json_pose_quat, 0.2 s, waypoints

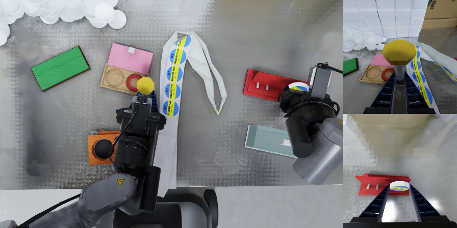R 421 -402 74, 54 -22 -81, -16 -97 16, 52. L 420 4 65, 90 -14 -42, -14 -99 2, 20. Camera 315 -28 839, 6 -4 -100, -1 -100 4
{"right": {"position": [0.421, -0.402, 0.074], "rotation": [0.100, 0.951, -0.051, 0.289], "gripper": 0.052}, "left": {"position": [0.420, 0.004, 0.065], "rotation": [0.047, 0.841, -0.056, 0.536], "gripper": 0.020}}

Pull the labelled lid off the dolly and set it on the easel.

{"right": {"position": [0.427, -0.403, 0.065], "rotation": [0.100, 0.951, -0.050, 0.288], "gripper": 0.012}, "left": {"position": [0.445, 0.036, 0.057], "rotation": [0.039, 0.841, -0.055, 0.537], "gripper": 0.000}}
